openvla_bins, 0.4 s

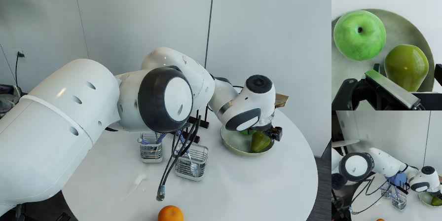R 368 99 955, 33 50 80, 80 31 -52, 83. Camera 710, 0 -80 -60

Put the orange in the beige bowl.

93 118 78 115 97 104 254
